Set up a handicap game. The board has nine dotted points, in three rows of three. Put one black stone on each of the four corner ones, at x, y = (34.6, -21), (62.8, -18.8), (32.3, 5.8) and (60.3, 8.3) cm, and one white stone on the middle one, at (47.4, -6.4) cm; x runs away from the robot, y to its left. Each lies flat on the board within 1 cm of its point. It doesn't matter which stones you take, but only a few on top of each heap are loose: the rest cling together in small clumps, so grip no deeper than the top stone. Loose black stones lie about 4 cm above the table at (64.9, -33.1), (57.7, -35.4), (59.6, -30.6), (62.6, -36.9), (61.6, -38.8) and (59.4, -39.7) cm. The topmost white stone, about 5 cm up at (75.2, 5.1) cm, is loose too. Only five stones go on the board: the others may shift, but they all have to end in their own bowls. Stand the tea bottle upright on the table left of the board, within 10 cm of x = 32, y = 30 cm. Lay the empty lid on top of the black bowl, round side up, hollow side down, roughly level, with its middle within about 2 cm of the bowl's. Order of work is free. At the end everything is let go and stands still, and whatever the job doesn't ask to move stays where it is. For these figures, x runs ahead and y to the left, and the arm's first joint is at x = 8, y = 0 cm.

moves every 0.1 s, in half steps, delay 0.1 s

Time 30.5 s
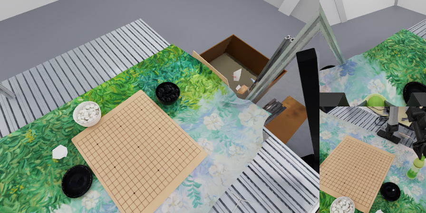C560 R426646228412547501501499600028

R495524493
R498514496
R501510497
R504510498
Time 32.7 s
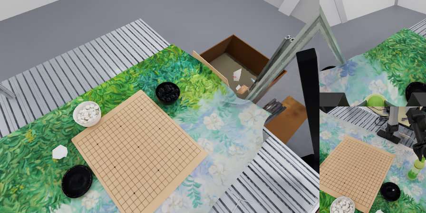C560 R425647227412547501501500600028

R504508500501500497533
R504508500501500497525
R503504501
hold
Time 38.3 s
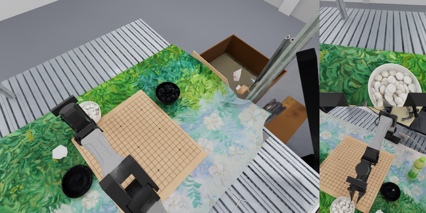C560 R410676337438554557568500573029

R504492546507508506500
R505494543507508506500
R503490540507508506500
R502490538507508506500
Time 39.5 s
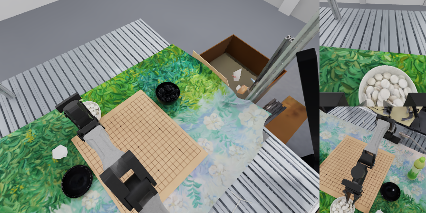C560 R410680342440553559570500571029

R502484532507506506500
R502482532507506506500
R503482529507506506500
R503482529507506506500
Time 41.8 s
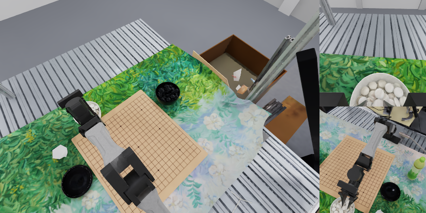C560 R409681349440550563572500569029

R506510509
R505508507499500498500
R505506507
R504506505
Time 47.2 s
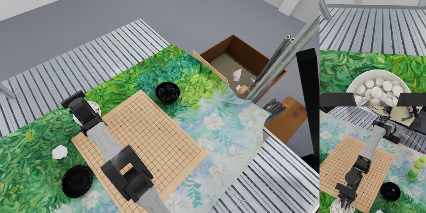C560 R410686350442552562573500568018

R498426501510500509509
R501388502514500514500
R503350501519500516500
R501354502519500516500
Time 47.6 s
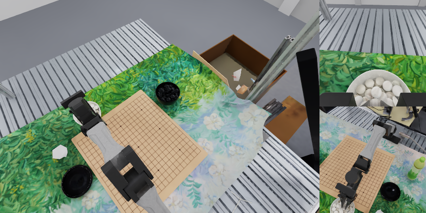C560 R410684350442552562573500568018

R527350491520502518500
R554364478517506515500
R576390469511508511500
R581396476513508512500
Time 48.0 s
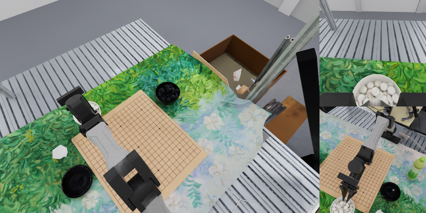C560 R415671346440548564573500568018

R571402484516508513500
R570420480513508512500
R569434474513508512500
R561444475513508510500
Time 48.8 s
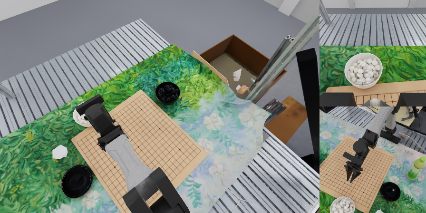C560 R438668334446551567578500563018

R565468478515512511500
R566470476515514511500
R567472475515514511500
R570474476515514511500
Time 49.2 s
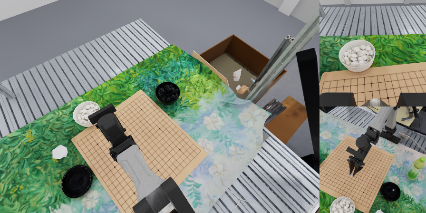C560 R449673327449553568580500560018

R573478477515514511500
R551470488515512511500
R549474487515512511500
R550480484515510511500
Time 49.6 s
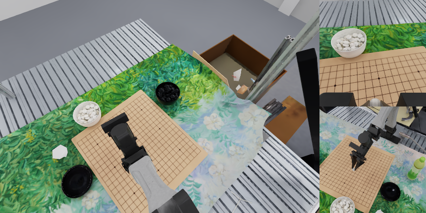C560 R460677321453554570583499556018

R564492476513512510500
R552486485513510510500
R539496491515508509500
R530500494515506511500
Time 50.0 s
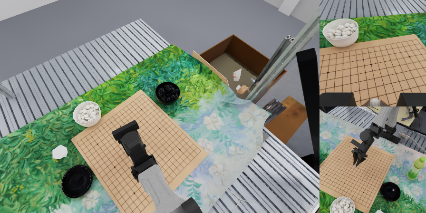C560 R470682316457556571585499552018

R526500496515506511500
R520502501515504511500
R510496509518502512500
R503492512517502510500
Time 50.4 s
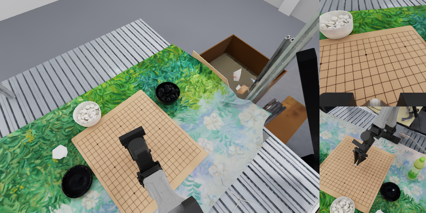C560 R475688313459556572587499550018

R503498507515500509500
R501496508514500507500
R501492508514500507500
R501492508512500508500
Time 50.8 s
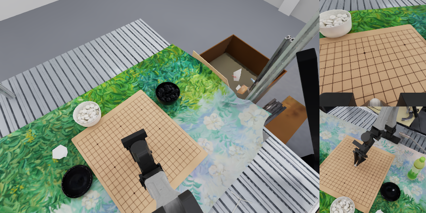C560 R475691313459554573587500549018

R501492508512500508500
R502492506512500508500
R502492504511500506500
R500488504509500507500
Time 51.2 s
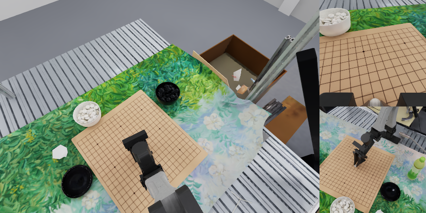C560 R476693313459553574587500549018

R499486507511500506500
R500484506511500506500
R500486506509500507500
R502486504509500507500
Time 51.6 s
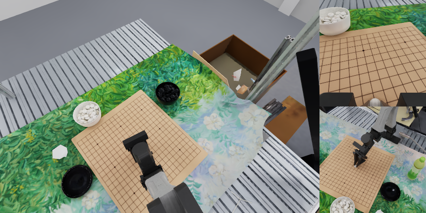C560 R476694313459553574587500549018

R502486504509500505500
R502484504509500505500
R500484504509500505500
R500484504509500505500
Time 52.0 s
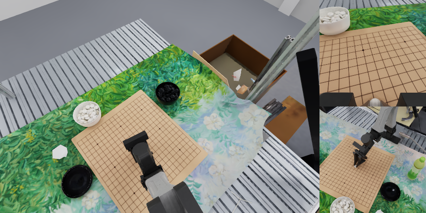C560 R476695313459553574587500549018

R500484504509500505500
R500484504509500505500
R500486504506500504500
R500486504506500504500
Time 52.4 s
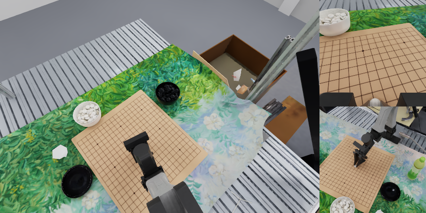C560 R476694313458551575587500549018

R497488503
R498490501
R498492501
R500494500
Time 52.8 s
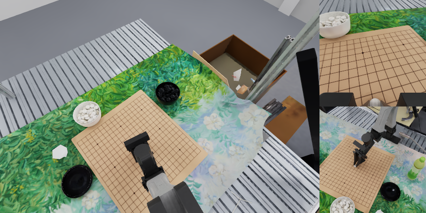C560 R476693314458549576587500549018

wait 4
R501508497497500499500
R500514496495500498500
R502518495495500498500
R504522494494500496500
R503524492494500496500
R503526492492500497500
R503526492492500497514
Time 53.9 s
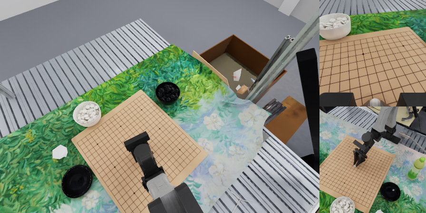C560 R476693314457548576587500549018

R504526494492500497511
R504524494494500496505
R504524494494500496500
R504524494494500496500
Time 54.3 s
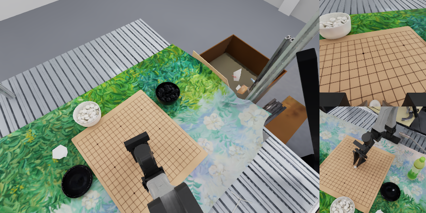C560 R476693314457549576587500549027

R504524494494500496500
R502520495494500496500
R501498497
R500480500500500500500
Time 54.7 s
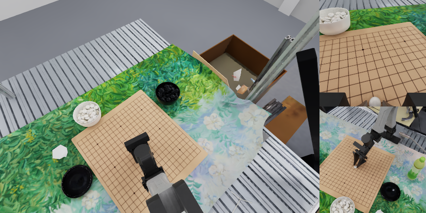C560 R476696313458551575587500549027

R500458500
R499434503505500502500
R498412512508500503500
R499406518508500503500
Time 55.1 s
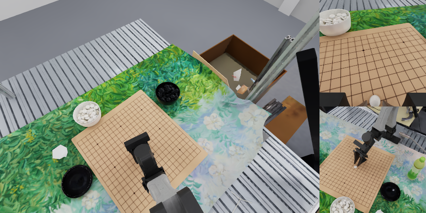C560 R477692312458551575587500549027

R505412543504498498500
R513420564501498493500
R519446579500496489500
R519470579497494486500
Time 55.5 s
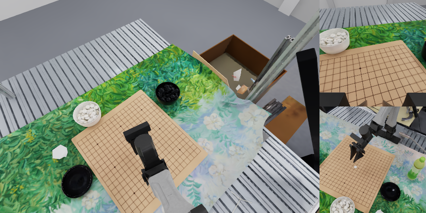C560 R478677321458546578588499548027

R517496573491492484500
R517508569489492483500
R516498571491492484500
R515490569494492485500
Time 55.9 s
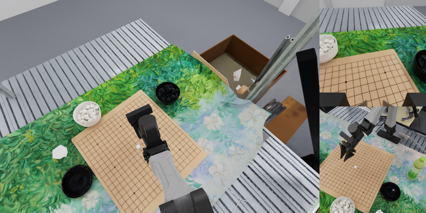C560 R481674335460549577588495548027

R514486572497492486500
R515488574495492487500
R512494562495492487500
R515494563493492488500
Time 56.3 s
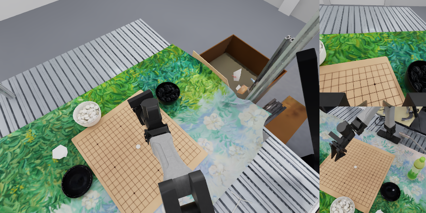C560 R483672348461551577586491549027

R515494565492492486500
R513494553493492488500
R514494555495494487500
R516498556493494488500
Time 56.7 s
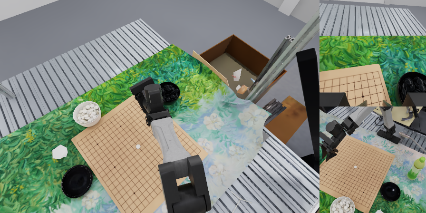C560 R486670360463554576585487551027

R511500543494494490500
R520506548494496490500
R525512550492496490500
R530518563494498491500
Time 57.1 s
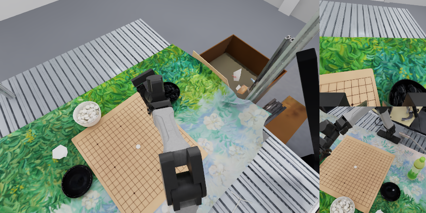C560 R488670369464556575584484552027

R535526559494500491500
R527524530493500494500
R522526521493500494500
R516522519494500496500
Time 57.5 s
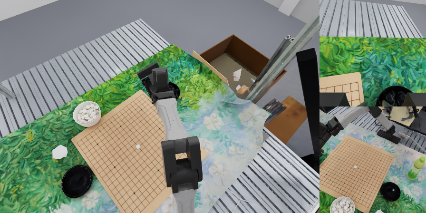C560 R493673379467558575584483551027

R511512521
R515512520
R517514515
R512510513499500498500
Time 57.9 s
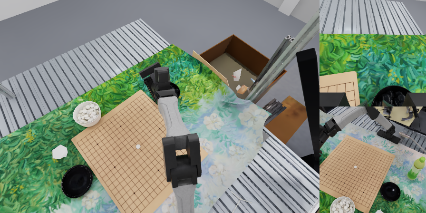C560 R496676382468559574585483550027

R510510513
R508508514
R505504513
R507504512
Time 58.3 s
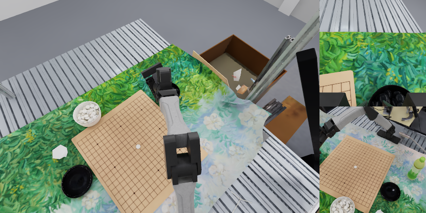C560 R497678383468559574585483550027

R507502512502500499500
R505502513
R505500513
R503498514
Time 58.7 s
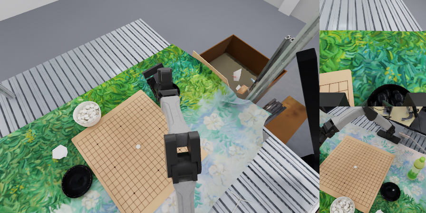C560 R498680383469560574585484550027

R503496514
R503494514
R502492514
R502492514
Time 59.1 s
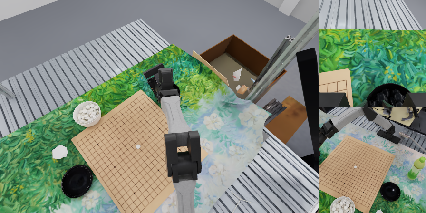C560 R499681384469560574585484549027

R501492513504500498500
R500494511
R500494511
R501494508
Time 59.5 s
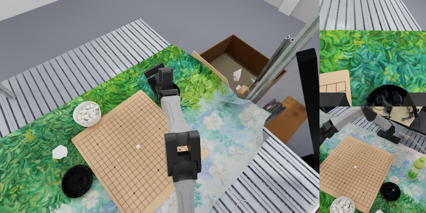C560 R499681385469559574585484549027

R502496504
hold
hold
hold
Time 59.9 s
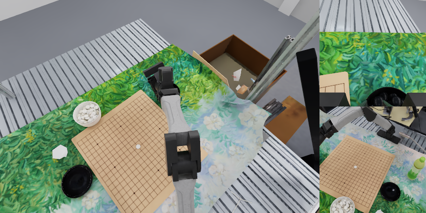C560 R499680386469559575585483549027

R503506503
R505510507
R508514510
R513518510497502499500
R511514506
R511512506
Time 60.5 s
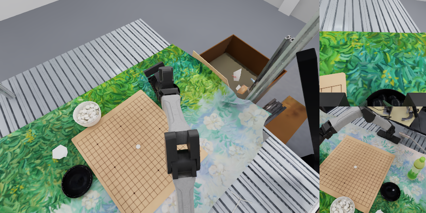C560 R500682388469558575585482549027

R509512505498502501500
R509512505
R508512503
R505510502
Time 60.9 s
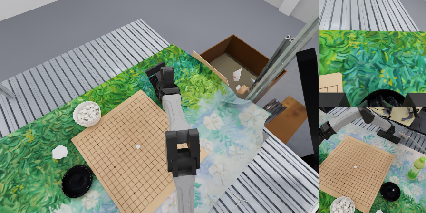C560 R501683389470559575586482548027

R505506502
hold
hold
hold
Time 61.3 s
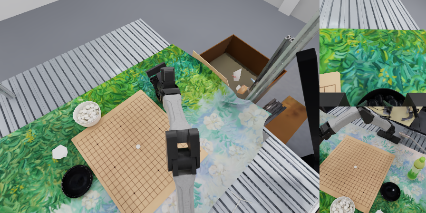C560 R502684389470559575586482548027

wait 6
R498504501498502501500
R498506501
R499510498
R500514496
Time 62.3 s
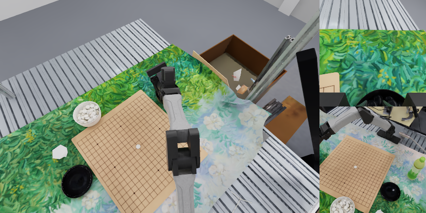C560 R502684390470559575586482548027

R500516496
R500518494496502500500
R500520494
R500520494
R500518494
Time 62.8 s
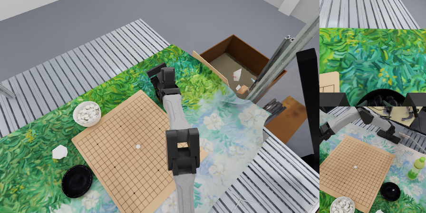C560 R502686390470559575586483548027

R500516494
R500516496
R500516494
R500516494
R500516494496502500500
R500516494
R500516494
R500512496
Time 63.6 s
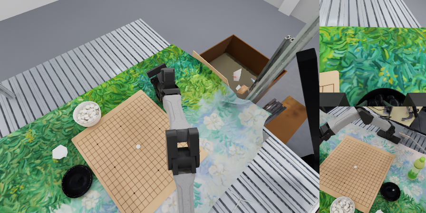C560 R502687390470560574586483548027

R500508496
R500506496
R500506496
R498506496
R498506496
R500506496
R501506497
R501504497
hold
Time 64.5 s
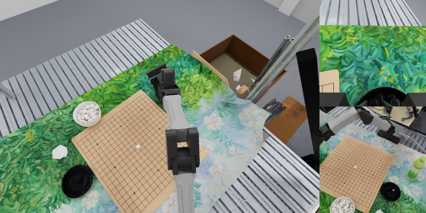C560 R502688389470561574586484548027

hold
hold
hold
hold
R498498501502500499489
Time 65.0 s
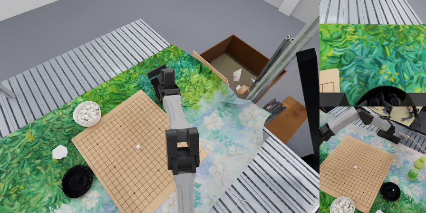C560 R502688389470561573586484548027

R498500501502500499489
R500500500502500499495
hold
hold
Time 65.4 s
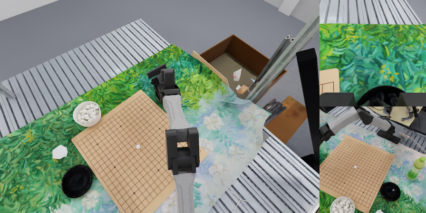C560 R502688389471561573586484548018

hold
hold
hold
hold
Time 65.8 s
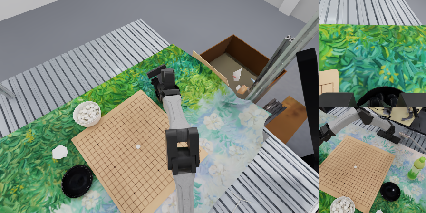C560 R502688389471560574586483548018

hold
R501500497
R500500496
R500500496
R502500495
R503500497
R500500496
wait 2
R503500497
hold
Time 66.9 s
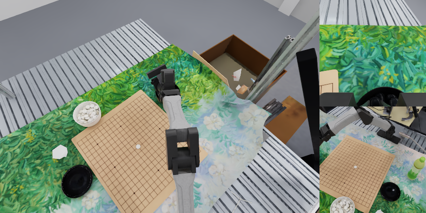C560 R502688389471560574586483548018

hold
hold
hold
hold
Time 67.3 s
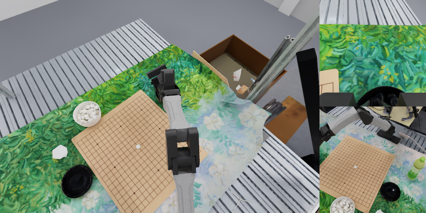C560 R502688389471560574586483548018

R500490500500500500495
R500480500503500501495
R499456503507500501495
R499430507513500501509
R496394512520498503500
